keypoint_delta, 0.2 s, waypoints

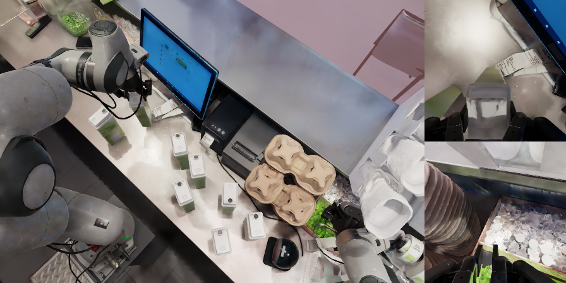R 417 972 163, 17 74 65, 93 10 -36, 17. L -271 901 540, 0 100 2, 100 -1 8, 53. Camera 1106, 0 92 38, 100 0 0

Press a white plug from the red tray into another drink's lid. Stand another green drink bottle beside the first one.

R475461470536514476503508484 L442506545458500485538499507
